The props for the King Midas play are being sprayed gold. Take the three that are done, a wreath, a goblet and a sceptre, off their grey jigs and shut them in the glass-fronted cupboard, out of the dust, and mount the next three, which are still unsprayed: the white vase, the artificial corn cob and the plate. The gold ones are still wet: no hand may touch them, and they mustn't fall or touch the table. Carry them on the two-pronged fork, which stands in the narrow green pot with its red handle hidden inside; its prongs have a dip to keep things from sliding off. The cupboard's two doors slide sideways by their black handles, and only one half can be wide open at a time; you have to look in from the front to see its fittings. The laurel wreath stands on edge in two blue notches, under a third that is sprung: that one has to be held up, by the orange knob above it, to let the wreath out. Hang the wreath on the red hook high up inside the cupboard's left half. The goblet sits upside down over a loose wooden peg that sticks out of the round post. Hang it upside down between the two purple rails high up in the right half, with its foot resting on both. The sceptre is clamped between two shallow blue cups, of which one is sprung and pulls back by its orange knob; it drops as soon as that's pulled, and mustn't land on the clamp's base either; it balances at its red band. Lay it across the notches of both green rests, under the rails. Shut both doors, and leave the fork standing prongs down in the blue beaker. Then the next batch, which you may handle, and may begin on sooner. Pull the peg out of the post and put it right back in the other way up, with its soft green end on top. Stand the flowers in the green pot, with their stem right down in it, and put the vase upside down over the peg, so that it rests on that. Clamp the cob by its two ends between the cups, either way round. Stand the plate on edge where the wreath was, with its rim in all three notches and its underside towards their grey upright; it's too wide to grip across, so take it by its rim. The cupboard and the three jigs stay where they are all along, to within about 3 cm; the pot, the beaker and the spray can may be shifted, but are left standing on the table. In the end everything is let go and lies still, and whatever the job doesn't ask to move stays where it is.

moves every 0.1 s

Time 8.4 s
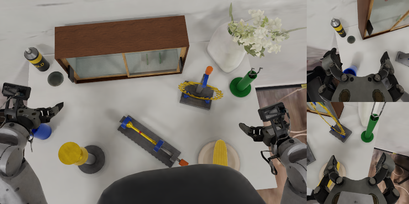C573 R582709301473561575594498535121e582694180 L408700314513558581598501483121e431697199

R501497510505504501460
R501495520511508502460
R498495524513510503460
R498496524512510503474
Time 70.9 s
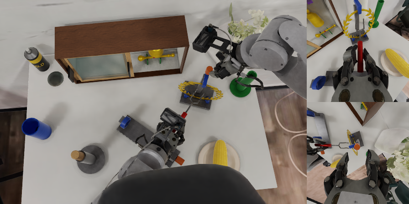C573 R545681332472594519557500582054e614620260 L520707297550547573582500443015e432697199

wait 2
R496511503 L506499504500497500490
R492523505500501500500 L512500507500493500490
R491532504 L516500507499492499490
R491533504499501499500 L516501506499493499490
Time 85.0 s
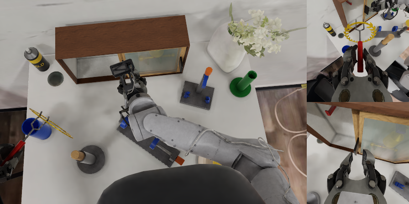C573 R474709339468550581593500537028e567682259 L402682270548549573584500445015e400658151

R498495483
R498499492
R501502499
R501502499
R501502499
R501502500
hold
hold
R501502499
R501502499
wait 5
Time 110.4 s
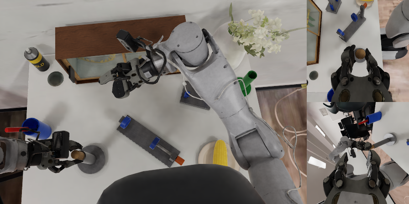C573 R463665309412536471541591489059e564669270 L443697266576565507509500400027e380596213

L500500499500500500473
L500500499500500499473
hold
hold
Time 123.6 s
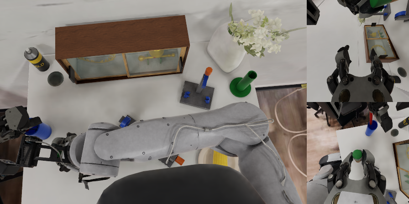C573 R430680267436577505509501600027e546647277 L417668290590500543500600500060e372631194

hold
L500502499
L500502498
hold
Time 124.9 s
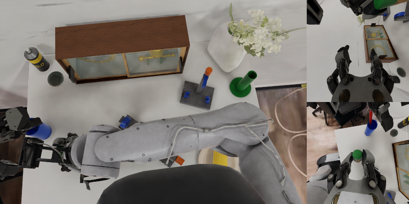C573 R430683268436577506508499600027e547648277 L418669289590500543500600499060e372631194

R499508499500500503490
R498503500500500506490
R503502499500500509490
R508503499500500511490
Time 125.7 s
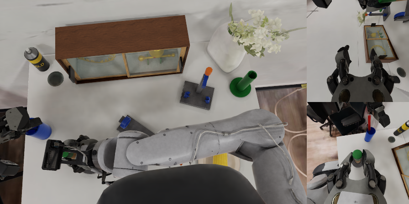C573 R433685267420559507508499600027e561659275 L418669289590500543500600499060e372631194

R508510499500500508490e520521490
R506517500499501504490
R503512500
R502511500
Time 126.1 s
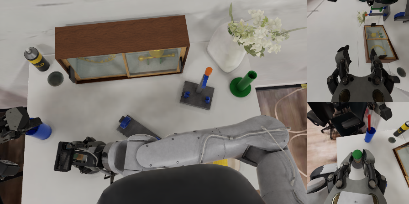C573 R436689267415553508508499600027e567665272 L418669289590500543500600499060e372631194

R501511500500500501490
R502513500
R501508500
R501506501500500501490
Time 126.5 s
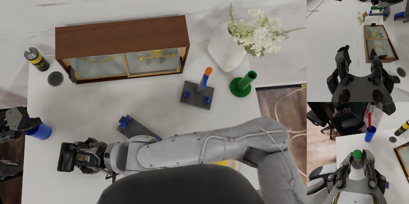C573 R436692267415552508508499600027e568667271 L418669289590500543500600499060e372631194

R501507500
R502508500
R501507500499500501490
R501507501
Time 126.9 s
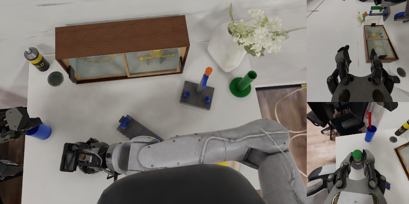C573 R436694267414551508508499600027e569668271 L418669289590500543500600499060e372631194

R501507500
R501504500500500501528
R501503500500500500528e501505497
R500502500500500500525
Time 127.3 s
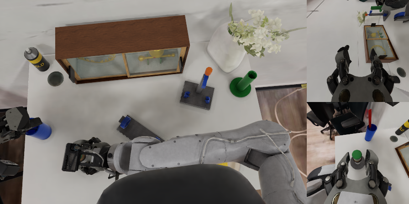C573 R437696267414550508508499600050e570669270 L418669289590500543500600499060e372631194

R499499499500500500507
R499499500
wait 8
R514493498
R527487496500499500500
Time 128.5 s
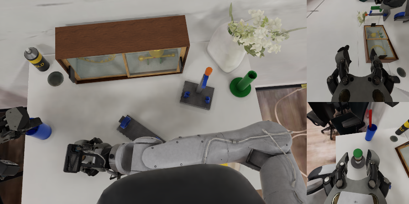C573 R439694266414550507508499600054e572669270 L418669289590500543500600499060e372631194

R534484498500499500500
R537493500501494499535
R539502500503490498535
R536507504503491497525e535495490
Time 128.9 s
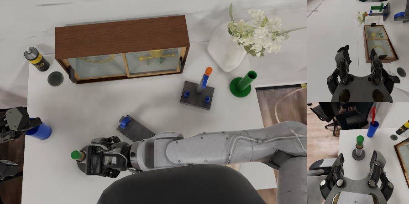C573 R453692265414551499496496600085e586665268 L418669289590500543500600499060e372631194

R536508503503490497507e533496489
R537509502503489497500
R536510503502490497500
R535509503503490498500
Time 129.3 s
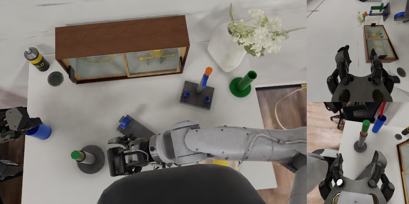C573 R465695264417554488481493598089e597662265 L418669289590500543500600499060e372631194

R537509502503489497500
R536510502503490496500
R535510503503490497500e521494487
R537511502503489497500e520496486
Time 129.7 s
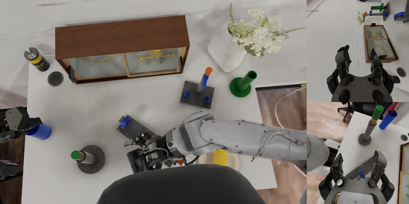C573 R479698264422558476464490593089e605658261 L418669289590500543500600499060e372631194

R534510503503491497500
R534510503503490496500
R535510502504488496500
R531509504504491497500
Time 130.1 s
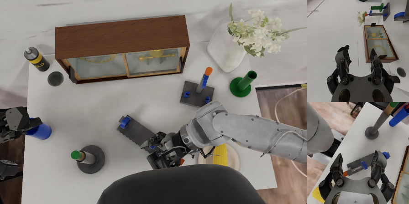C573 R494702263431564466446487583089e612655257 L418669289590500543500600499060e372631194

R532509504503491496500
R535511502504488495500
R529509504504491496500
R532510504504490495500
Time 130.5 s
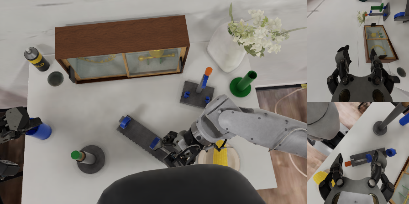C573 R505706263440568459434486573089e615647258 L418669289590500543500600499060e372631194

R536512503505488494500e501446512
R532511506505490494500
R530510505505490495500
R533511503505488494500
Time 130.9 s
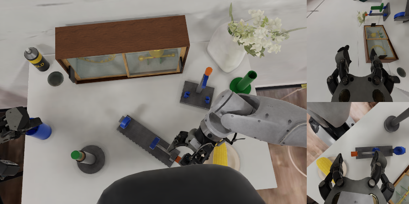C573 R518710265452575455422486560089e615632260 L418669289590500543500600499060e372631194

R528510502504490495500e497476503
R528509503505490495500
R533512503506488494500
R526509502504491495500
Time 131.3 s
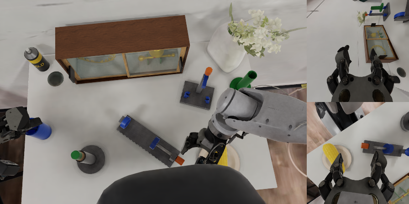C573 R529714265464581454413488547089e614627261 L418669289590500543500600499060e372631194

R526510502504491495500e495481503
R531512502505488494500e493477504
R528509502504490494500
R526508502504490495500
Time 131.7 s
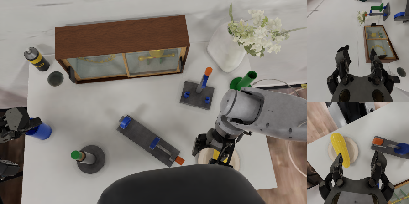C573 R541718267478586455405492532089e612620262 L418669289590500543500600499060e372631194

R527510502505489496500
R525510500504491496500e490479503
R514505499501495497500e487479505
R515504500502495496500
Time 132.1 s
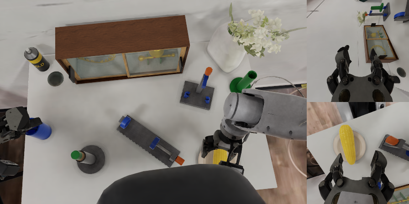C573 R549722267487589457402495521089e609614262 L418669289590500543500600499060e372631194

R513504501502495497500
R513505499502495498500e492488502
R510504499501496499500e490486503
R511503499501496498500
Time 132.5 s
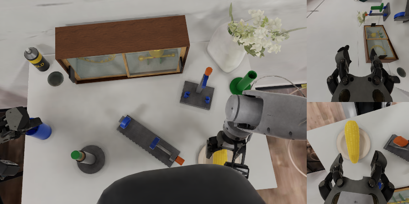C573 R553723267492591459401497514089e607610263 L418669289590500543500600499060e372631194

R508502500501497498500
R506502499
R506502499500498499500
R506502499501498499500e492491503
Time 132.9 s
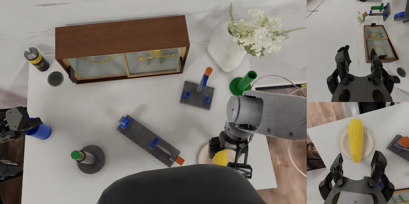C573 R555724268494591460401499512089e607609263 L418669289590500543500600499060e372631194

R506502499501498499500e490490503
R505501499
R502501499
hold
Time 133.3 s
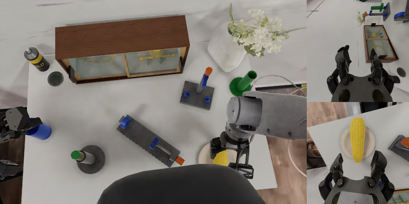C573 R557724268496592461400500510089e604607264 L418669289590500543500600499060e372631194

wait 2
R500510495500500500495
R499519490500500500495
R499514490
R498512491
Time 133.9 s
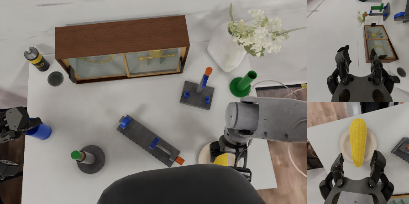C573 R557730265496592461400500510085e604610266 L418669289590500543500600499060e372631194

R498513493
R499514492
R499508495e494502505
R498506496e494500504
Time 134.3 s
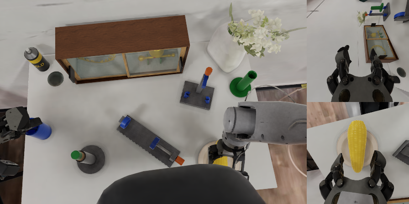C573 R556734263495592461400499510085e603612267 L418669289590500543500600499060e372631194

R500507497
R500507496
R500506496
R500505497499501500500
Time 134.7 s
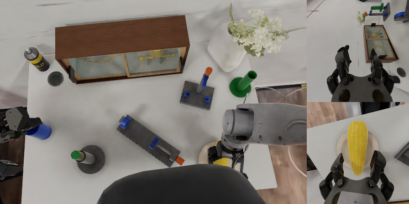C573 R556736262496592461400500510085e602613268 L418669289590500543500600499060e372631194

R499505497
R499506497
R499505498
R499502499500500500460
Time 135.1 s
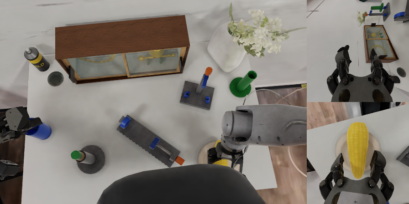C573 R556738261496592460401500511080e602615268 L418669289590500543500600499060e372631194

R499500500500500500460
R499500500500500500460
R499500500500500500460
R499500500500500500460
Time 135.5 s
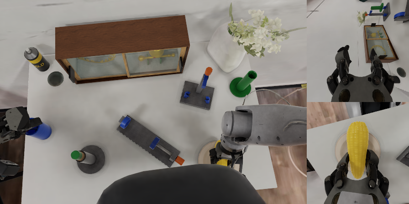C573 R556738261496592460401500510049e602615269 L418669289590500543500600499060e372631194

R499500500500500500460
R499500500500500500460
hold
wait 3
R500485500
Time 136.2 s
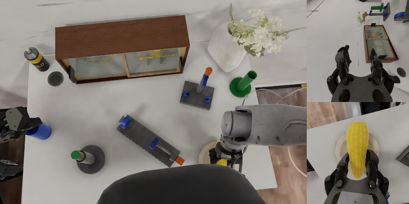C573 R556737261496592460401500510049e602614268 L418669289590500543500600499060e372631194

R500470500
R495467504500505502490
R491473507500509502490
R485481510499513503490
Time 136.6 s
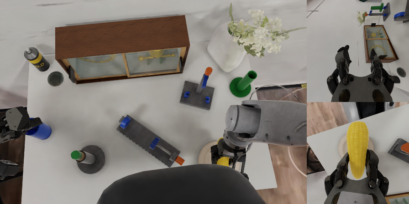C573 R553726262491591460402499519049e605608264 L418669289590500543500600499060e372631194

R479486513499516505490
R478490515499518505490e502497497
R477490515498518505490e499496499
R479491515499517504490
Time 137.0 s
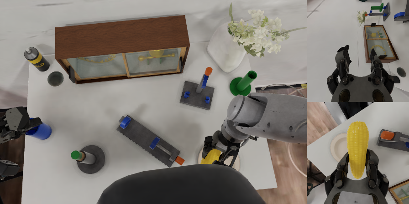C573 R545722267477589461409494540049e606608263 L418669289590500543500600499060e372631194

R478490515499517504490
R478490514498518504490
R478490515498518505490
R478491514499518505490e500497499
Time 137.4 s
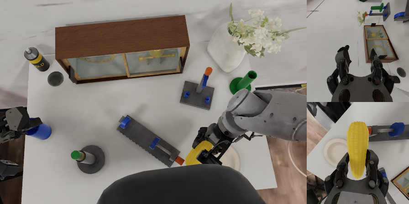C573 R534718274460586468425490565049e608609262 L418669289590500543500600499060e372631194

R477491514499518505490e498495500
R479491513498517504490
R479490513498517504490
R478489514499517504490
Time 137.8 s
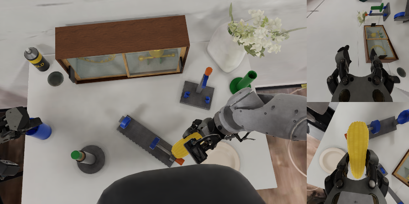C573 R526714279448582477445488582049e608608262 L418669289590500543500600499060e372631194

R477490513499518504490
R477489513498518505490
R477489512498517505490e504507499
R478490513499517505490e504508500
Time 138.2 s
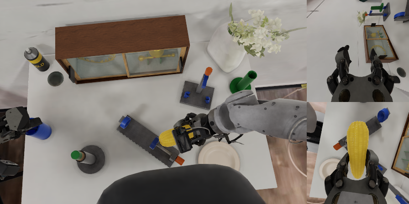C573 R518711285440579489466487593049e609609261 L418669289590500543500600499060e372631194

R477490512498517505490
R478490512498517505490
R477490512498517505490
R477490511498517504490
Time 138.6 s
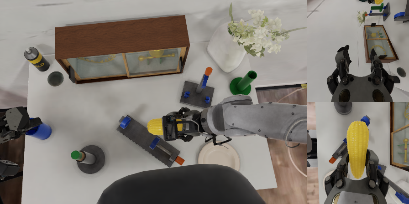C573 R508706291433574505496489599049e608611263 L418669289590500543500600499060e372631194

R477490511498517504490
R476492510498517505490e496512507
R475494509498517505490e494515509
R472500505498517505490
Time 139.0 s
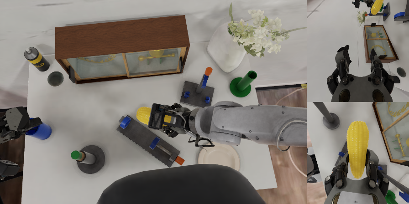C573 R499703297432570522523492597049e605615266 L418669289590500543500600499060e372631194

R469505501498516504490
R467514495497515504490
R468517493498512504490
R474517491498509503490e480530514
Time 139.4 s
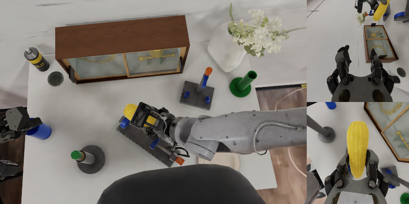C573 R487708297435567535543495590049e596623273 L418669289590500543500600499060e372631194

R479514493498507502490e484528510
R483511495498506502490
R487509496499505502490
R489507497500504502490
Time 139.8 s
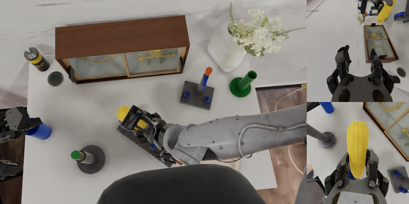C573 R482712296436567539550498586049e591631276 L418669289590500543500600499060e372631194

R491506498500504501490
R493505498500503501490
R494503498
R495503499500502501490
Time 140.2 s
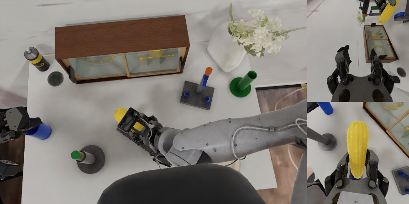C573 R479714295437566541554499584049e588635277 L418669289590500543500600499060e372631194

R495502501
R495503500499502501490
R496503500
R497501500
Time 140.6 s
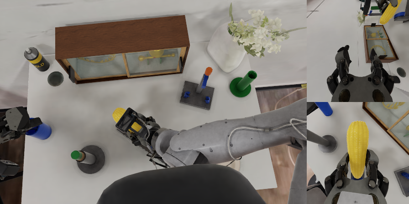C573 R477715294438566542556500583049e586637277 L418669289590500543500600499060e372631194

hold
R500499502
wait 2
R501497502501501499490
R501495504501501498490
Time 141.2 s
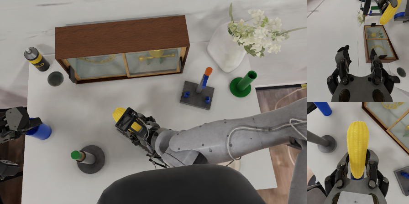C573 R477715295439566543557499582049e586637278 L418669289590500543500600499060e372631194

R503499499500501498490
R507505496499500498490
R510510492498500498490
R512511493499500497490
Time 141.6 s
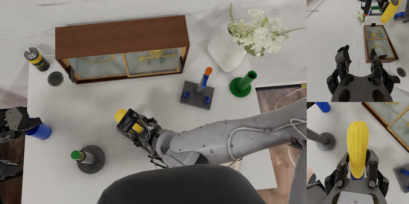C573 R480717293440568542557499582048e586636278 L418669289590500543500600499060e372631194

R512509492498500496490
R513507491496500495490
R514506492496501494490
R514505492496500494490
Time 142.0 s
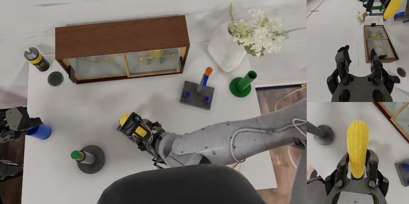C573 R484719290445574538557499582048e587634277 L418669289590500543500600499060e372631194

R514505492496500494490
R514505492497500494490
R514505492497500494490
R515506492496501494490
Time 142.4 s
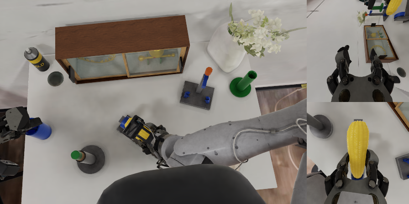C573 R488721287450580535556499583048e587632277 L418669289590500543500600499060e372631194

R510507495495501493490
R505508498494500492490
R501508501495500492490
R500507502495500492490
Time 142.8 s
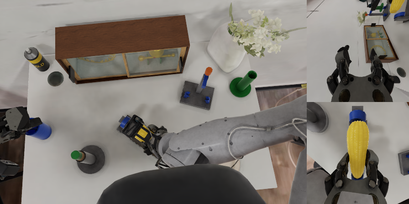C573 R491725285461588527557500582048e583630278 L418669289590500543500600499060e372631194

R500507501495500492490
R500507501495500492490
R500507501495500492490
R501507501494500491490
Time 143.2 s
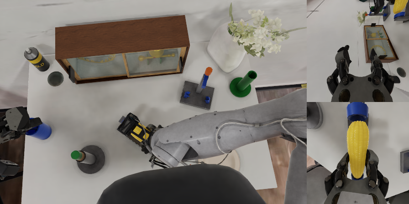C573 R491727285469593521557500582048e578628280 L418669289590500543500600499060e372631194

R499505503497500494490
R496502504
R497501504
R498501503
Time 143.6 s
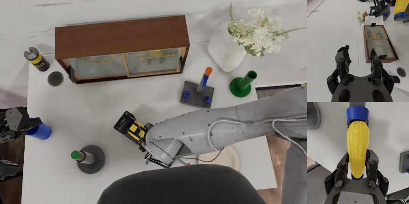C573 R489728286474595519557499582048e573628281 L418669289590500543500600499060e372631194

R498501503
R497501504
R499501503
R500501502500500500532
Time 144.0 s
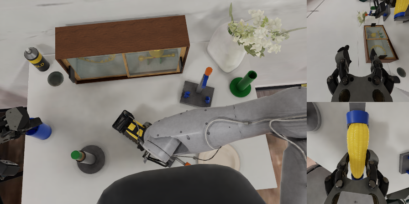C573 R488728287474595518557499582050e572628281 L418669289590500543500600499060e372631194

R501500501500500500532
R501500501500500500528
R501500501500500500510
hold
